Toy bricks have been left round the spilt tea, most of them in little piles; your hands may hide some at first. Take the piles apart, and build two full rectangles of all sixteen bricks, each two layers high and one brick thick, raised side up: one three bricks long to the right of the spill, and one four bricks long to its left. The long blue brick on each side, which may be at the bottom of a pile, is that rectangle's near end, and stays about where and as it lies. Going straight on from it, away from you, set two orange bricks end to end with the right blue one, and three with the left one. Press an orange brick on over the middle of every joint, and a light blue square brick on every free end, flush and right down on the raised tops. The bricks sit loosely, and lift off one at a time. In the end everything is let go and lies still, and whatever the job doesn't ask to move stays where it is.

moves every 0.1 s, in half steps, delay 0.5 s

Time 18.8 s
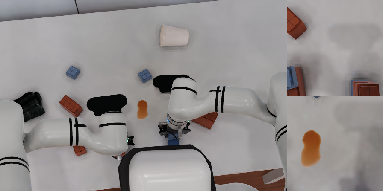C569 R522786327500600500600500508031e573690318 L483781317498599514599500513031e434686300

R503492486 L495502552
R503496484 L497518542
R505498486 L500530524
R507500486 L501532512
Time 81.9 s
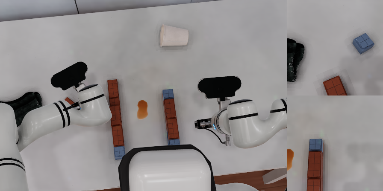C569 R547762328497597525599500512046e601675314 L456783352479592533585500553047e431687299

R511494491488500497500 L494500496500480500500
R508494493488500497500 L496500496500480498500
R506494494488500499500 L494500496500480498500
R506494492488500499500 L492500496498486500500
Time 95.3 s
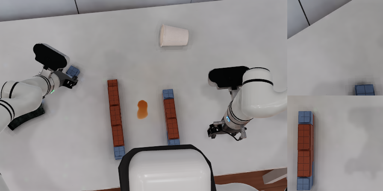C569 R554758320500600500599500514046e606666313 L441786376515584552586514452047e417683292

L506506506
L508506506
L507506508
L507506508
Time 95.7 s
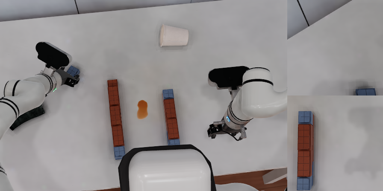C569 R554758320500600500599500514046e606666313 L442787378515584552586514452047e420685293

L508508506
L510508507
L508504504
L506500502
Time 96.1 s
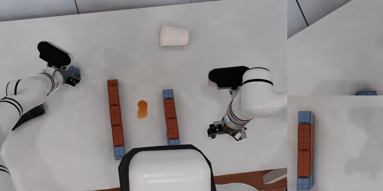C569 R554758320500600500599500514046e606666313 L443789379515584552586514452047e423687294

hold
hold
L502498500500500500471
L502498500500500500471
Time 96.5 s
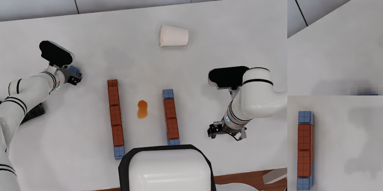C569 R554758320500600500599500514046e606666313 L443790380515584552586514452047e425689294

L500498502500502500482
L498498502500500500487
L500486500500498500487
L500472500500502502487
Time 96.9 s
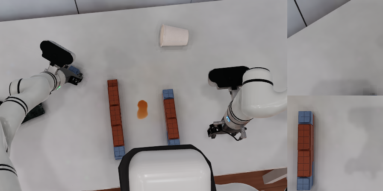C569 R554758320500600500599500514046e606666313 L444790380516584552587514452042e425689294

L516464499502496502490
L539464490502488502490
L563468488504488504490
L569470490504482504490
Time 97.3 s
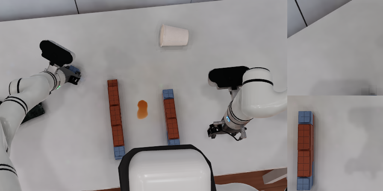C569 R554758320500600500599500514046e606666313 L445789380516584551587513452032e425687295

L567480488504480504490
L561486490504482504490e532532500
L543496487500478504490
L543498485498478502490
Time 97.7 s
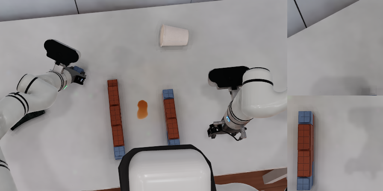C569 R554758320500600500599500514046e606666313 L450785378513585552590512459032e422682297

L539498488498476500490
L537496490500476500490
L531498490500478500490
L529500490500478500490
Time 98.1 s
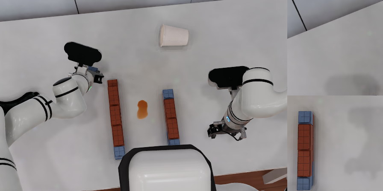C569 R554758320500600500599500514046e606666313 L462781376502584555596514475032e427684298

L521500491498476502490
L523500491498476502490
L521502491500484500490
L521504491500492500490
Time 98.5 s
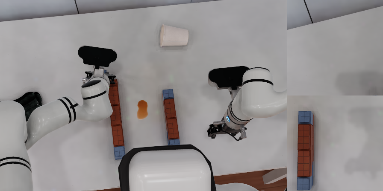C569 R554758320500600500599500514046e606666313 L469780374492584554599513493032e437687300

L510502493
L510502495
L508504495
L506506494e508492506
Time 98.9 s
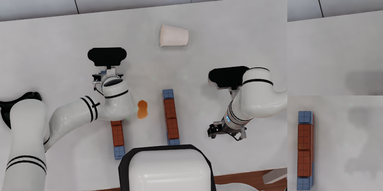C569 R554758320500600500599500514046e606666313 L473780372483584552599514510032e446689302

L504508494e506492506
L500508496
L496510496
L498512494
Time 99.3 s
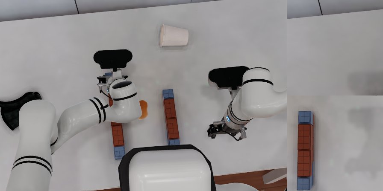C569 R554758320500600500599500514046e606666313 L475780371482584552598514512032e450690302

L498510494
L498506496
L498502498
L496502498
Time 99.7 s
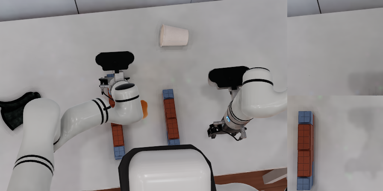C569 R554758320500600500599500514046e606666313 L476781371482584552598514512032e451689302

L496502498
L496502498
hold
hold
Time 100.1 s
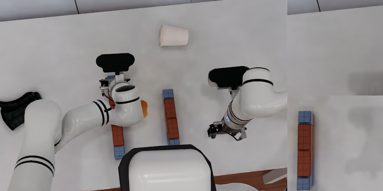C569 R554758320500600500599500514046e606666313 L477783370482584552598514512032e451690302

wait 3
L500500496
L501502492
L502500496
L498500500
hold
L500500504
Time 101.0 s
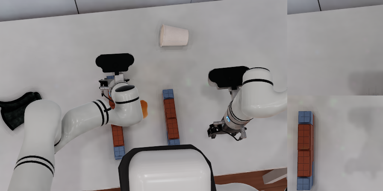C569 R554758320500600500599500514046e606666313 L476783369482584551598514513032e451690302

L500502504e504490506
L502504502e504490506
L502504504
L500504502
L502506500
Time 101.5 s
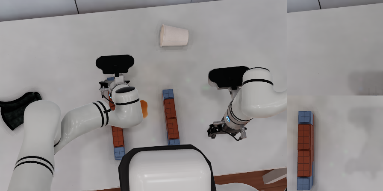C569 R554758320500600500599500514046e606666313 L476783369482584551598514513032e451690302

L502508500
L500506498
hold
hold
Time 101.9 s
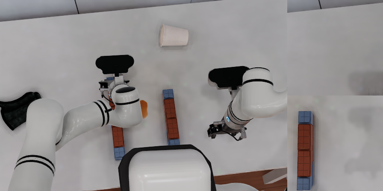C569 R554758320500600500599500514046e606666313 L476784369481584551598514513032e452689302

hold
hold
L500500500500500500516
L500500500500500500516
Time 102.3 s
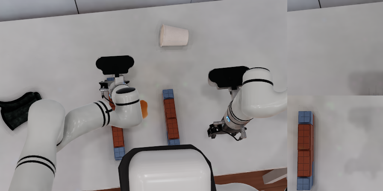C569 R554758320500600500599500514046e606666313 L476785369482584551598514513032e452690302

L500500500500500500512
hold
hold
hold
hold
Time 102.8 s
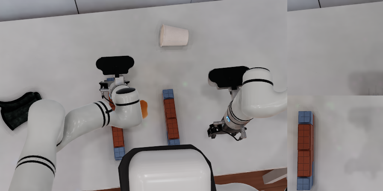C569 R554758320500600500599500514046e606666313 L476785369482584551598514513040e452690302

L500486500
L500470500
L493454482496500498500
L488446463494500498500
L477452450492498497500
L475460444492496497500
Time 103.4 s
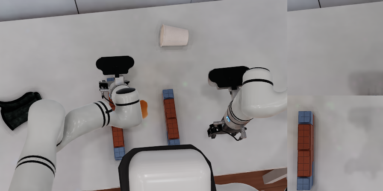C569 R554758320500600500599500514046e606666313 L476785369482584551598514512046e452689302

L476464442492496497500
L484478467
L484478467496498500500
L485470449494498498500
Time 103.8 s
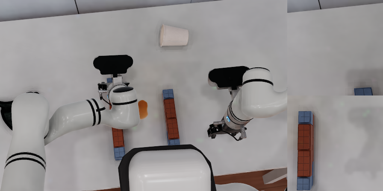C569 R554758320500600500599500514046e606666313 L476776363484586549599512511046e445685304

L484466441492500497500
L480464443490498497500
L482464441490498497500
L484476461494498498500
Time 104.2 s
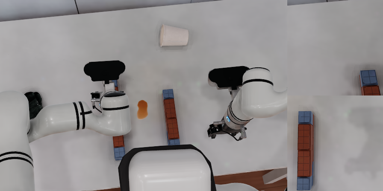C569 R554758320500600500599500514046e606666313 L473769352485588544599511512046e436681304

L486478463492498497500
L485472455490498497500e476474498
L487472455488498497500
L486474463488498495500
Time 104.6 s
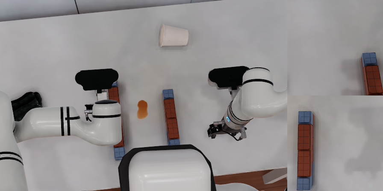C569 R554758320500600500599500514046e606666313 L470762339487592538599510511046e430678303

L490478469488498495500
L488482469488498497500
L492484473488500495500
L492486475488500495500
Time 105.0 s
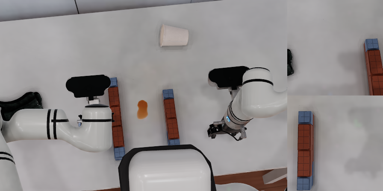C569 R554758320500600500599500514046e606666313 L468758331488594532599508512046e426675302

L493488482488498495500
L495488484488498495500
L495490486488498495500
L495492488488498495500
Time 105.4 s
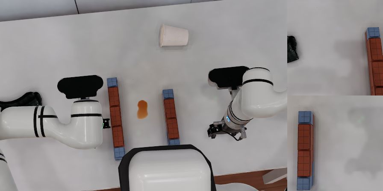C569 R554758320500600500599500514046e606666313 L467754324491597523599506512046e422671301

L497494490488498495500
L497494490488498495500
L499494490488498495500
L497494492488498495500
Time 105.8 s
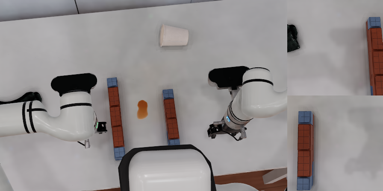C569 R554758320500600500599500514046e606666313 L466752319495599514599503512046e418669299

L497492492490498497500
L497492492494498498500
L499492492
L499494492
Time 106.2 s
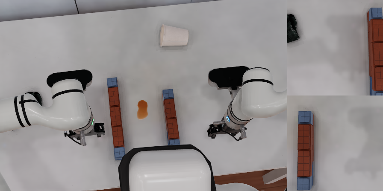C569 R554758320500600500599500514046e606666313 L465751317498600506599501513046e416668298

L498496494
hold
hold
hold
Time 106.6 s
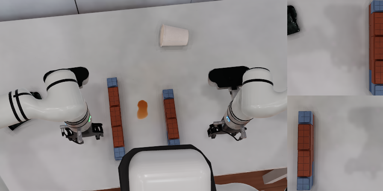C569 R554758320500600500599500514046e606666313 L464749315500600500599500514046e415667297

hold
hold
hold
hold
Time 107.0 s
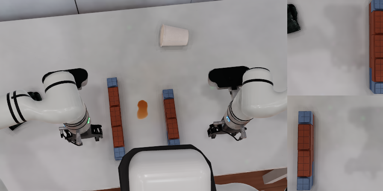C569 R554758320500600500599500514046e606666313 L464749314500600500599500514046e415667297

hold
hold
hold
hold
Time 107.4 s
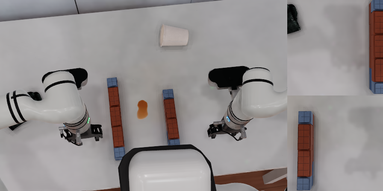C569 R554758320500600500599500514046e606666313 L464749314500600500599500514046e415667297

hold
hold
hold
hold
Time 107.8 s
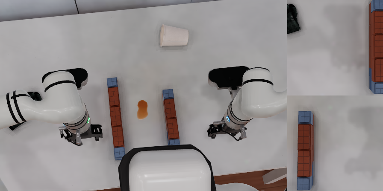C569 R554758320500600500599500514046e606666313 L464749314500600500599500514046e415667297

hold
